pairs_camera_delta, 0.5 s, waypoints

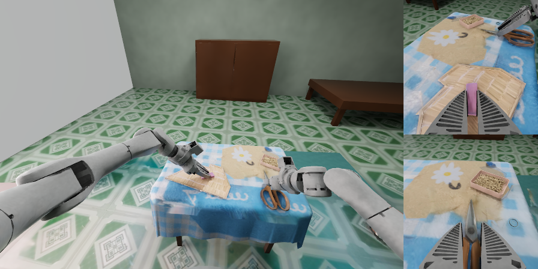R 337 233 803, 1 29 96, 100 1 -1, 42. L 28 201 827, 61 54 58, 31 51 -80, 20. Base. Camera 649, 0 -84 -54

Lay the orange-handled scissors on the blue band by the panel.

R: position x=+0 y=+0 z=+1 rotation rx=-0.4 ry=-0.1 rz=-0.1 grip=-42 | L: rotation rx=-0.1 ry=-0.2 rz=+0.0 grip=+22 | base forward=-1 left=+0 turn_left=+0.0
